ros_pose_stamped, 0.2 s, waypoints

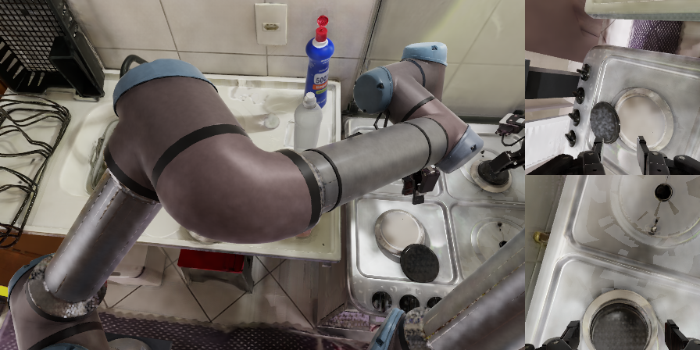R 558 -547 59, 3 1 -100, -27 96 0, 87. L 432 -271 137, -55 -16 -82, 79 23 -57, 38. Camera 77 -1 835, 47 10 -88, 11 -99 -5
right_pose: {position: {x: 0.5582, y: -0.5466, z: 0.0587}, orientation: {x: -0.138, y: 0.990, z: 0.002, w: 0.015}}
right_gripper: {position: 0.0869}
left_pose: {position: {x: 0.4320, y: -0.2709, z: 0.1375}, orientation: {x: -0.571, y: -0.764, z: 0.238, w: 0.182}}
left_gripper: {position: 0.0377}

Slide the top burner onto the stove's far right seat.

right_pose: {position: {x: 0.5572, y: -0.5474, z: 0.0584}, orientation: {x: -0.138, y: 0.990, z: 0.002, w: 0.015}}
right_gripper: {position: 0.0836}
left_pose: {position: {x: 0.4320, y: -0.2708, z: 0.1374}, orientation: {x: -0.571, y: -0.764, z: 0.238, w: 0.182}}
left_gripper: {position: 0.0378}
